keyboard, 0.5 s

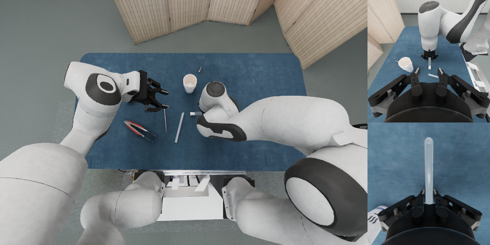R 106 831 212, -1 100 -2, 3 -2 -100, 20. L -90 591 212, 71 70 3, 3 1 -100, 50. Camera 857, -1 98 18, 100 1 0

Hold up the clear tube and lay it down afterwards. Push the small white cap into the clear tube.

R> d1 w1 x20
